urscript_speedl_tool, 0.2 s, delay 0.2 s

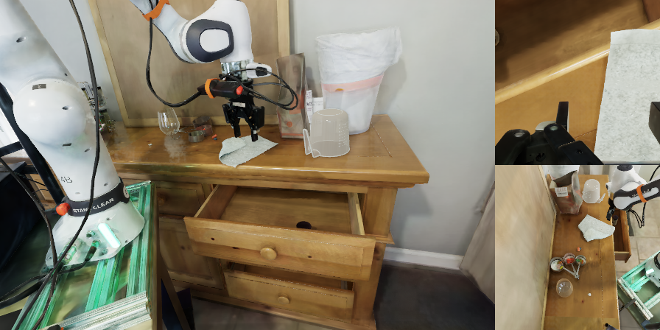R -35 261 689, -1 100 3, -76 -2 65, 64. Camera 349, -5 46 89, 99 11 0

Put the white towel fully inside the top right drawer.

speedl(in_tool([-0.008, 0.019, -0.002, 0.01, 0.01, 0.05]), a=5)
rq_move(70)
